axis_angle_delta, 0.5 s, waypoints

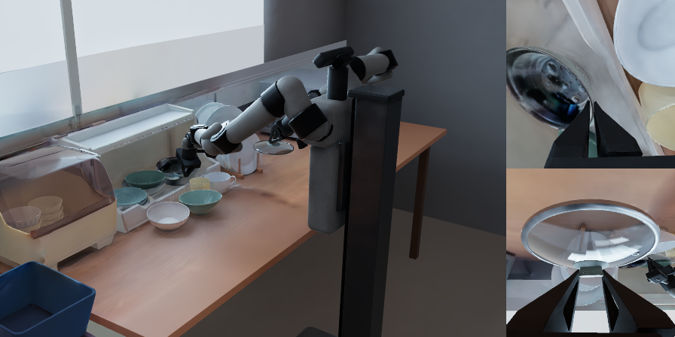R 470 -319 162, 67 7 -74, -11 99 0, 34. L 666 -18 65, 34 -16 -93, -83 42 -37, 6. Base. Camera -786 1539 858, 55 -76 -34, -81 -59 0

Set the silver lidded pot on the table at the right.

right position: 0.0 0.0 0.0; gripper: 0.0
left position: -1.0 -0.1 5.3; rotation: -0.82 0.22 0.53 1.0; gripper: 0.0
base: 0.0 0.0 0.0
